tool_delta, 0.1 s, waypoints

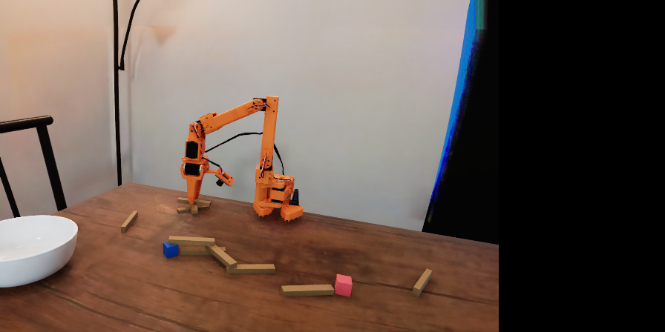R -103 242 649, -1 100 1, 13 -1 99, 23. Camera 275, 2 24 97, 100 -8 0

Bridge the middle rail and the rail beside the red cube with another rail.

R500500501500501499482
